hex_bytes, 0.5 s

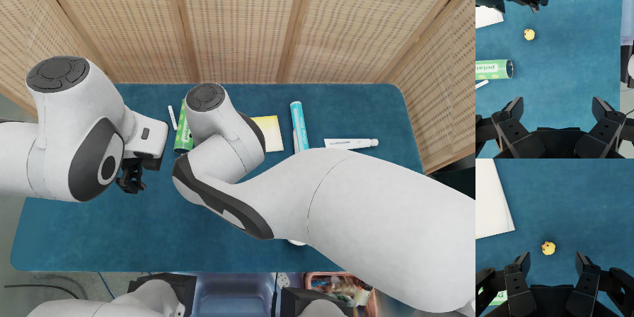R -56 699 259, -1 100 -1, -12 -1 -99, 57. L -212 571 202, -1 100 -1, -12 -1 -99, 85. Camera 871, 1 93 37, 100 -1 0

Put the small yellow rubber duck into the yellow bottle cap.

6927A6C4A7FB8067FE585800800800800800800001
